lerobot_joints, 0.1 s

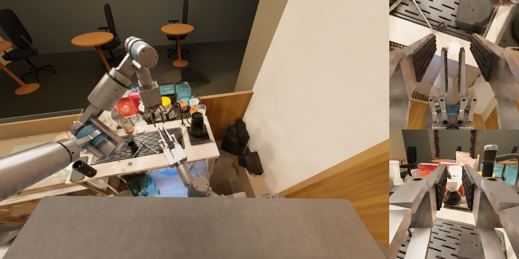R joints 117 -103 -150 -73 -61 32 76, 489 177 230, 86 50 0, 50 -86 0, 18. L joints -146 -99 130 -76 -33 123 -81, 514 191 259, 0 0 -100, 51 -86 0, 42. Torso joints 127. Base. Camera 55 1 781, 62 0 -78, 1 -100 0
{"right_j1.pos": 117.0, "right_j2.pos": -102.6, "right_j3.pos": -150.0, "right_j4.pos": -73.5, "right_j5.pos": -60.7, "right_j6.pos": 32.4, "right_j7.pos": 76.0, "right_grip.pos": 20, "left_j1.pos": -146.1, "left_j2.pos": -99.0, "left_j3.pos": 129.5, "left_j4.pos": -76.4, "left_j5.pos": -33.4, "left_j6.pos": 123.1, "left_j7.pos": -81.3, "left_grip.pos": 45, "t1.pos": 126.6, "forward.pos": 0.0, "left.pos": 0.0, "turn_left.pos": 0.0}

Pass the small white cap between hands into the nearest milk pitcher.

{"right_j1.pos": 117.0, "right_j2.pos": -102.6, "right_j3.pos": -150.0, "right_j4.pos": -73.5, "right_j5.pos": -60.7, "right_j6.pos": 32.4, "right_j7.pos": 76.0, "right_grip.pos": 4, "left_j1.pos": -145.9, "left_j2.pos": -98.0, "left_j3.pos": 130.9, "left_j4.pos": -76.5, "left_j5.pos": -34.7, "left_j6.pos": 122.1, "left_j7.pos": -82.2, "left_grip.pos": 46, "t1.pos": 126.6, "forward.pos": 0.0, "left.pos": 0.2, "turn_left.pos": 0.0}
